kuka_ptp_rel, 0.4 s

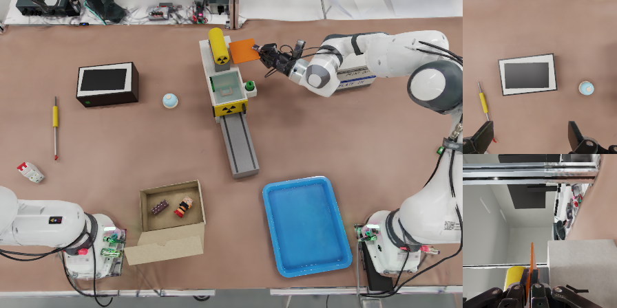R joints -3 52 32 -96 132 130 -83, 696 -73 172, 54 84 1, 2 0 -100, 3. L joints -1 2 -2 -90 2 97 -3, 591 510 461, 6 2 -100, 0 -100 -2, 84. Camera -86 18 1053, 35 1 -94, -1 -100 -1

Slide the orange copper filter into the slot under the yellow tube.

R: PTP_REL {A1 0.02, A2 -0.07, A3 -0.10, A4 -0.02, A5 0.02, A6 -0.05, A7 0.08}
R: GRIP(0.0)
